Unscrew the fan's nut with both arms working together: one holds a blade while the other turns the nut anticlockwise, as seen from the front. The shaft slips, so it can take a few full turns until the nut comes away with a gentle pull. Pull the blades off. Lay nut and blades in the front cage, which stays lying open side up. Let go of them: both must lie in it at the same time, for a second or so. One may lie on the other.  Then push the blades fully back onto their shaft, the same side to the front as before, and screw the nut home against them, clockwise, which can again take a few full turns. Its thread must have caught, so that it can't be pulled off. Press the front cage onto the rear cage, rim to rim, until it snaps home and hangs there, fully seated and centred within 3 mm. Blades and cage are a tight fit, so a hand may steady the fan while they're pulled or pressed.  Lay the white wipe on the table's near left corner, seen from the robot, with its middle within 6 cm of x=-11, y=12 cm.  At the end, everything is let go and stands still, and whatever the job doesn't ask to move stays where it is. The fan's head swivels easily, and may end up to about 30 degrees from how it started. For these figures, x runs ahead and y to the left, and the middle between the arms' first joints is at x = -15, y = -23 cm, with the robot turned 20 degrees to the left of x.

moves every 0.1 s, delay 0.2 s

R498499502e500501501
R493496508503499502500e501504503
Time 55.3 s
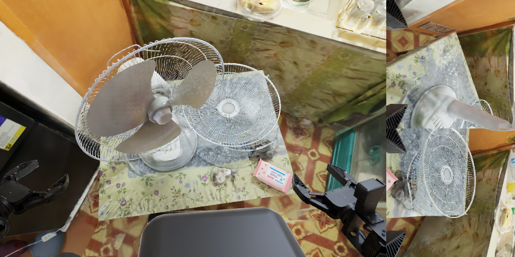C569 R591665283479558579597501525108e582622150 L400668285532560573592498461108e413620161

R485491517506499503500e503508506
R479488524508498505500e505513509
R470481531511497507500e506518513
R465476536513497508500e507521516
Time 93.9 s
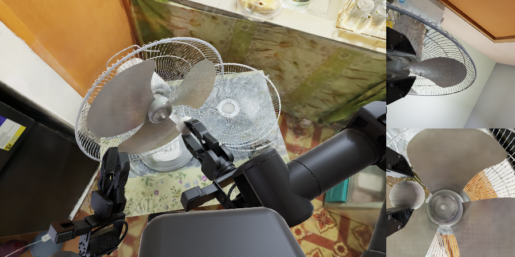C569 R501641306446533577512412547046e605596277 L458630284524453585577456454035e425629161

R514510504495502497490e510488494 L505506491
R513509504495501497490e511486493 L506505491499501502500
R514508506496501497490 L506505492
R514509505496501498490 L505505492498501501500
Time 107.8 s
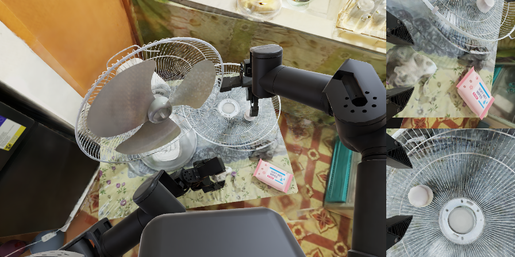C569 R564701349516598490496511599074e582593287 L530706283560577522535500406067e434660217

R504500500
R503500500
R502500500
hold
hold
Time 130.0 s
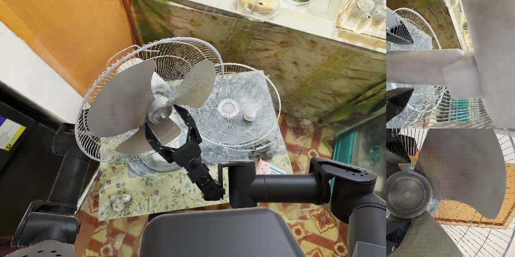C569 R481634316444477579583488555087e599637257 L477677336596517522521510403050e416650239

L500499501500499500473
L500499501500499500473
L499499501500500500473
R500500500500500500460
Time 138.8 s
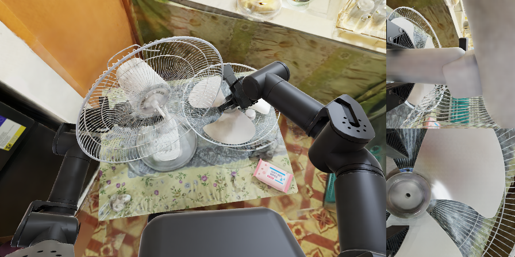C569 R546717360493596527587492549098e581614282 L477677336596517522521510403049e416649239

R500490500
R500478504
R503471506
R503474507
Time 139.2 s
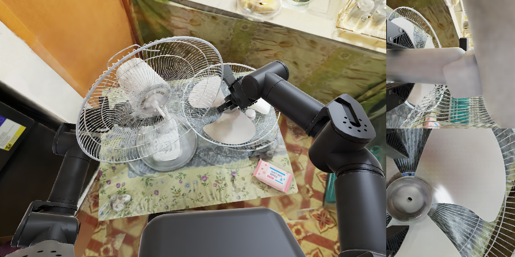C569 R545713359493596526586493550098e582612283 L477677336596517522521510403049e416649239

R503481506
R504490504
R504495503
R504498502
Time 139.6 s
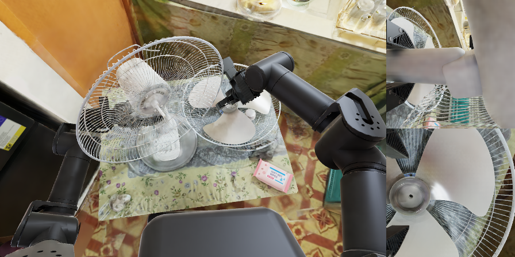C569 R545707360493596527586492550098e583610283 L477677336596517522521510403049e416649239

R504498502
R504498502
R504498502
R503498501
R502499501
hold
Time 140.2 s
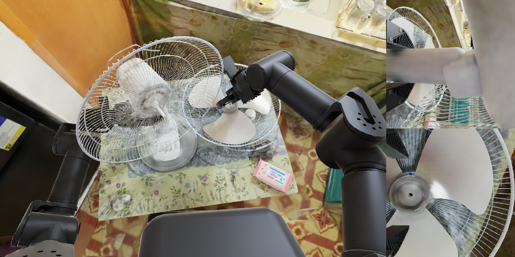C569 R545707361493596527587492549098e583610283 L477677336596517522521510403049e416649239

hold
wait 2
R500505500501500500489
R501510500501500500489
R502518497500500500491
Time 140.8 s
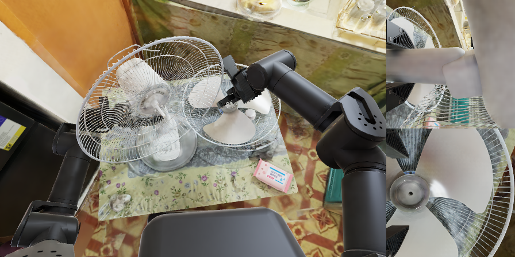C569 R545706361493596528587492549096e584610283 L477677336596517522521510403049e416649239

R502520496
R500519496
R496512497
R497510497
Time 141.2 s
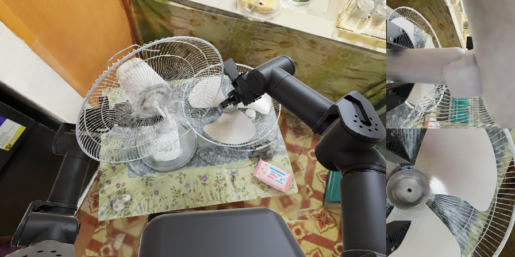C569 R547713361493596528587492549087e583612282 L477677336596517522521510403049e416649239

R496510497
R497510496500499500500
R496509497
R496509497
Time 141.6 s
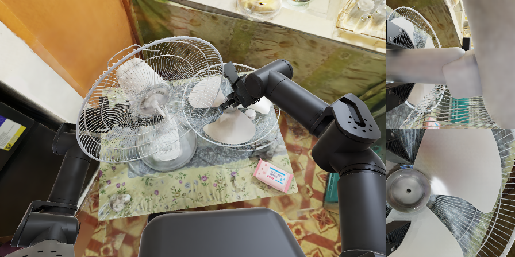C569 R547715361494596528587491549087e582613282 L477677336596517522521510403049e416649239

R497507497
R496507497
R496507498
R496506497
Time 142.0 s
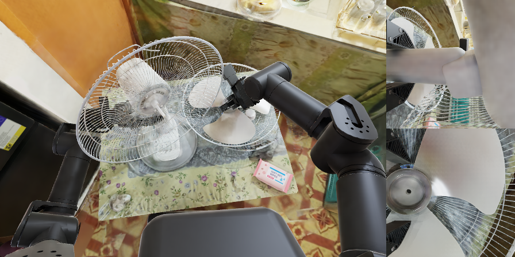C569 R548717361494596529587491549087e582614282 L477677336596517522521510403049e416649239

R496504497500500500493
R496503498500500500493
R496502498500500500494
R497502499
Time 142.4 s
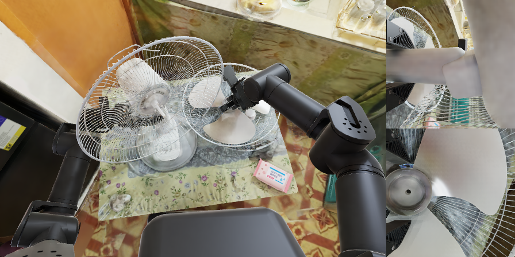C569 R547719360494596529587491549083e582615282 L477677336596517522521510403049e416649239

R496502499
R496501499
R498500499
R499500500500500500464
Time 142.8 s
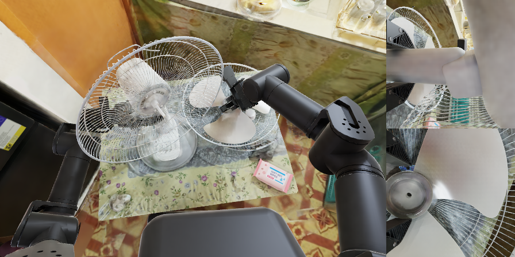C569 R547719360494596529587491549080e581615282 L477677336596517522521510403049e416649239

R500500500500500500464
R500501499500500500469
R500501499500500500469
R500501499500500500469
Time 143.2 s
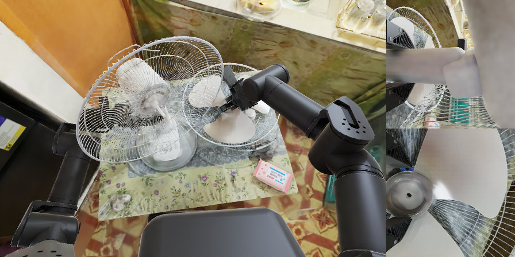C569 R546719360494595529587491549076e581615282 L477677336596517522521510403049e416649239

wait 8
R501499499
R501498499
R501491500
R502485502
R504474504501499501490
R506467504503499501490
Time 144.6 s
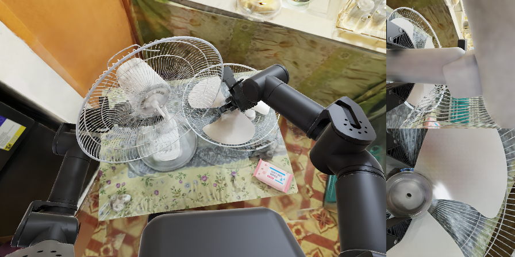C569 R546716358493596528586492550076e586614281 L477677336596517522521510403049e416649239

R515463498507499502490
R519463490509498504490
R525470484510498505490
R525477481510497505490
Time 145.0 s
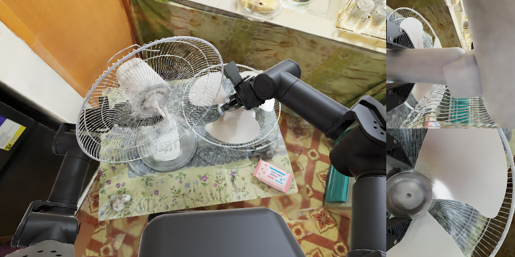C569 R550704356489593534585491551076e597611276 L477677336596517522521510403049e416649239

R524480479509497505490
R524481478509498505490
R524481478510499505490
R524483476510499505490
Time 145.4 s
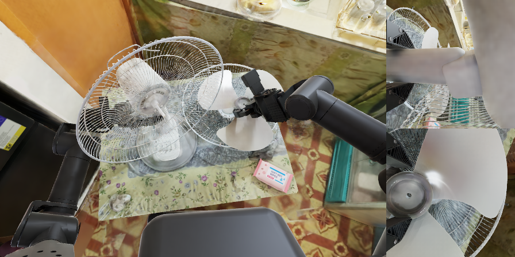C569 R558696348480587545584491554076e617608262 L477677336596517522521510403049e416649239

R516489485506499502490
R515490484505500502490
R514484479509500505490
R522485472509500505490
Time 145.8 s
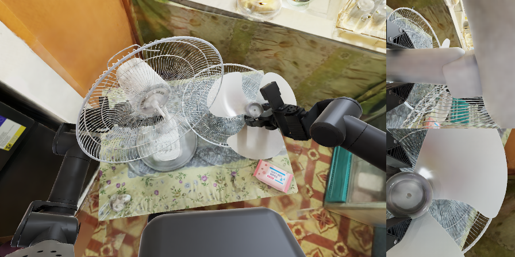C569 R565690339473579555584491554076e630603245 L477677336596517522521510403049e416649239

R514493481505500503490
R508491481506501503490
R504484475509500505490
R508487469508500505490
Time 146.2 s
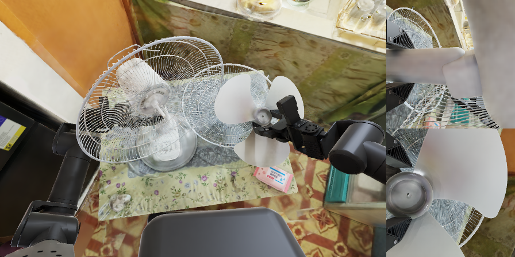C569 R569685330468570563584491553076e636597231 L477677336596517522521510403049e416649239

R499487471509500506490
R489484473510500507490
R487486475508500506490
R483486481507500505490
